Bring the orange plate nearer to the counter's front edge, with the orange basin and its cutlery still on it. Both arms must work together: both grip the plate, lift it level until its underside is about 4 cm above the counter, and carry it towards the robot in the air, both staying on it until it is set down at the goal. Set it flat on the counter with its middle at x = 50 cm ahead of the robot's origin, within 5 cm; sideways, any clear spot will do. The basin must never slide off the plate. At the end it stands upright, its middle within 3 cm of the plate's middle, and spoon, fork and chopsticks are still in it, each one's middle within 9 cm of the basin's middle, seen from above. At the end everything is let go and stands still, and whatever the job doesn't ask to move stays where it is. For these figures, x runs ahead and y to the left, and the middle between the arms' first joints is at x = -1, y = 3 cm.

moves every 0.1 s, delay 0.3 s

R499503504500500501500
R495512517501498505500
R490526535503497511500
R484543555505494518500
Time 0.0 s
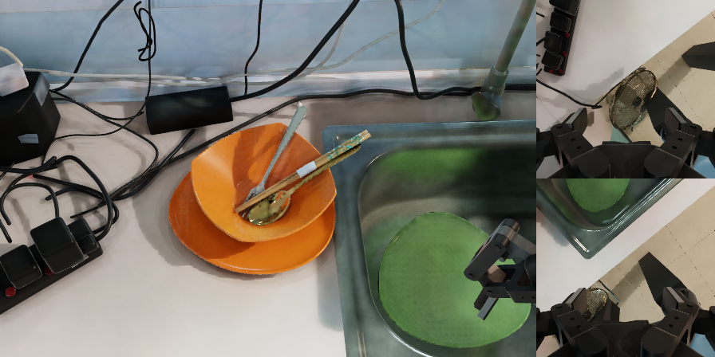C554 R557617298497600496580500440085 L434613289499600502582501443085

R479559574507492525500
R474573588510491531500
R471583596513490536500
R477567575510493529500
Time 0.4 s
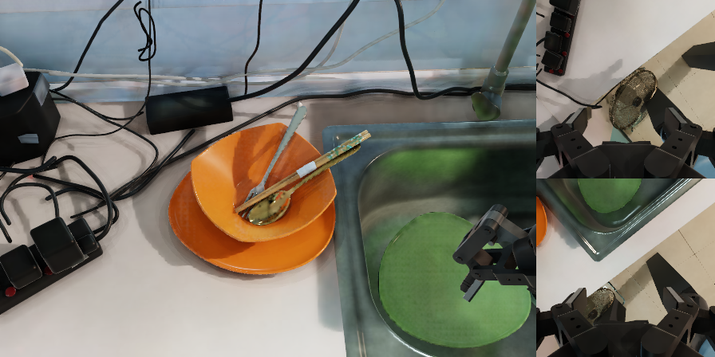C554 R554623308487599499582510443085 L434613289499600502582501443085

R477569574513493530500
R477570571515493531500
R477573572519494533500
R478572568521494534500
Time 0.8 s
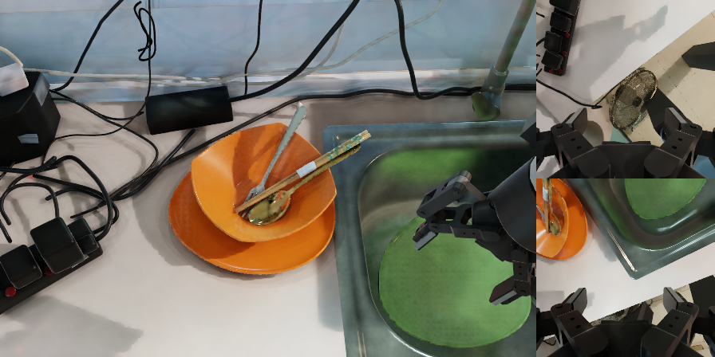C554 R548639327464593506580534451085 L434613289499600502582501443085

R481566560522496533500
R484557549521497529500
R488546536518499524500
R492534524514500518500
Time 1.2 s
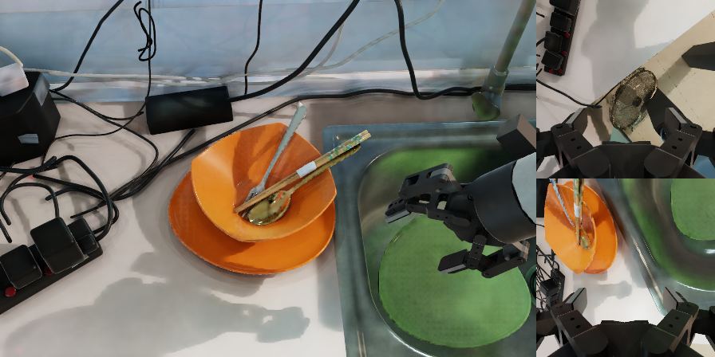C554 R543655345440579516570561462085 L434613289499600502582502443085

R495522514509500512500
R497514507505500507500
R498509502502500504500
R499506500
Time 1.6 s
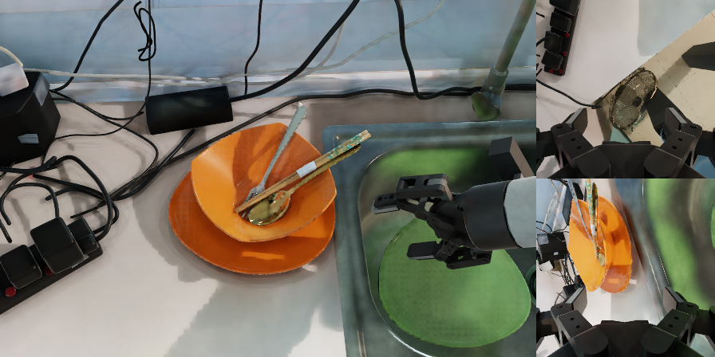C554 R539667356424560526555580476085 L434613289499600502582502443085

R499504499
R499504498
R500503498
R500502498
